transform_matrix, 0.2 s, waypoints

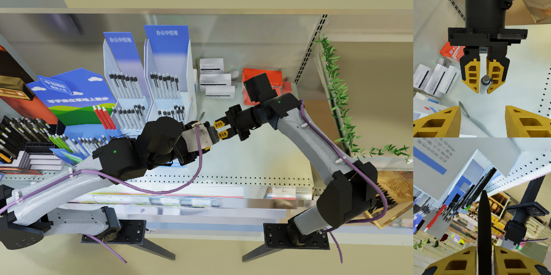R 269 -40 357, -1 79 -62, -79 -38 -48, 9. L 210 0 432, 58 -64 -50, -81 -40 -43, 33. Camera -121 -28 1033, 48 3 -88, 3 -100 -2
right matrix: 0.611 -0.791 -0.008 0.269 -0.486 -0.384 0.785 -0.040 -0.624 -0.476 -0.619 0.357; gripper: 0.009
left matrix: -0.078 -0.808 0.584 0.210 -0.657 -0.399 -0.639 0.000 0.750 -0.434 -0.500 0.432; gripper: 0.033

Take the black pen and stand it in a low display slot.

right matrix: 0.577 -0.816 -0.040 0.269 -0.498 -0.391 0.774 -0.036 -0.647 -0.427 -0.632 0.349; gripper: 0.000
left matrix: -0.084 -0.803 0.590 0.211 -0.655 -0.401 -0.640 -0.003 0.751 -0.440 -0.493 0.432; gripper: 0.032
